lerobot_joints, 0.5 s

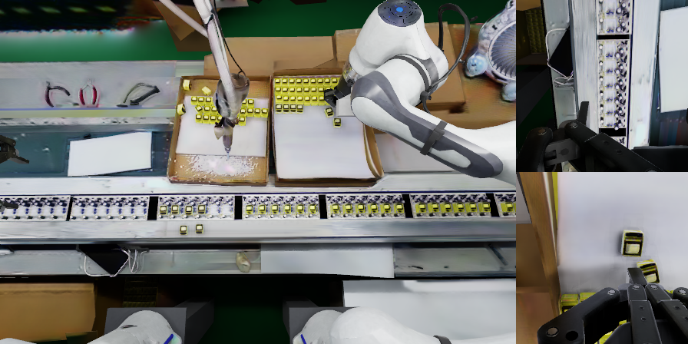R joints -73 71 80 -113 -77 108 35, 598 -280 43, 3 1 -100, -1 100 1, 0. L joints -23 -39 51 -148 33 118 94, 338 433 201, 0 0 -100, 100 0 0, 88. Camera 191 -54 762, 29 1 -96, 0 -100 -1
{"right_j1.pos": -73.0, "right_j2.pos": 71.4, "right_j3.pos": 80.2, "right_j4.pos": -112.5, "right_j5.pos": -76.5, "right_j6.pos": 107.8, "right_j7.pos": 34.9, "right_grip.pos": 0, "left_j1.pos": -23.0, "left_j2.pos": -38.6, "left_j3.pos": 51.0, "left_j4.pos": -148.2, "left_j5.pos": 32.7, "left_j6.pos": 117.7, "left_j7.pos": 93.8, "left_grip.pos": 100}

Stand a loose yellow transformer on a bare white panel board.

{"right_j1.pos": -73.1, "right_j2.pos": 69.0, "right_j3.pos": 79.9, "right_j4.pos": -112.7, "right_j5.pos": -73.5, "right_j6.pos": 107.1, "right_j7.pos": 32.7, "right_grip.pos": 0, "left_j1.pos": -23.0, "left_j2.pos": -38.6, "left_j3.pos": 51.0, "left_j4.pos": -148.2, "left_j5.pos": 32.7, "left_j6.pos": 117.7, "left_j7.pos": 93.8, "left_grip.pos": 100}
